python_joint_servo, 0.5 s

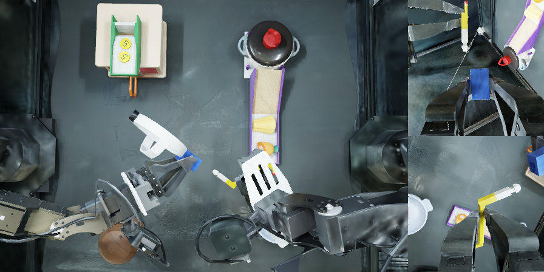R joints 14 -6 3 -15 73 -12, -48 -70 271, 15 38 -91, 85 42 32, 4. L joints -22 -11 34 87 45 0, -9 27 284, 42 -86 -29, 11 36 -92, 22. Camera -3 1 854, 6 -1 -100, 0 -100 1
right.servo_j([0.238, -0.103, 0.054, -0.259, 1.268, -0.212])
right.gripper.move(0.004)
left.servo_j([-0.383, -0.185, 0.585, 1.521, 0.787, 0.003])
left.gripper.move(0.022)

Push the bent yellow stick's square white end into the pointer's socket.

right.servo_j([0.200, -0.057, 0.022, -0.243, 1.255, -0.244])
right.gripper.move(0.000)
left.servo_j([-0.365, -0.179, 0.569, 1.533, 0.772, 0.032])
left.gripper.move(0.000)
